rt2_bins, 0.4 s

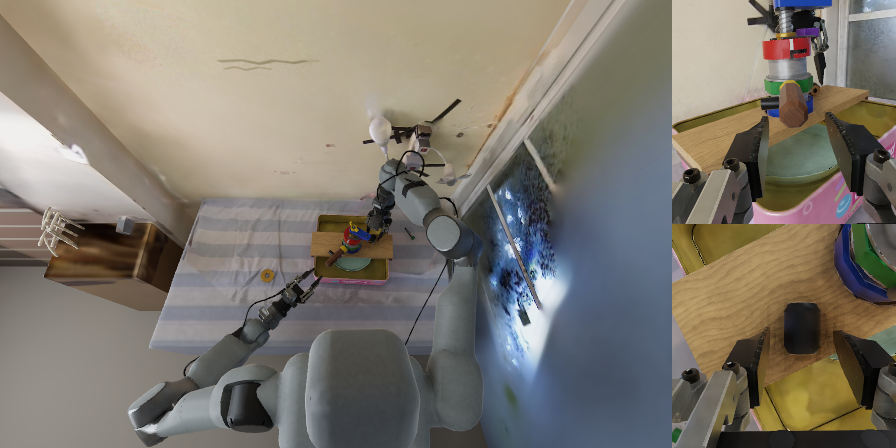R 548 -105 110, -30 16 -94, 48 88 -1, 45. L 387 112 136, 71 -71 1, -71 -71 0, 36. Camera 36 25 1293, 43 1 -90, 0 -100 -1

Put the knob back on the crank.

0 126 130 122 129 128 128 139 128 128 128 128 128 128 162
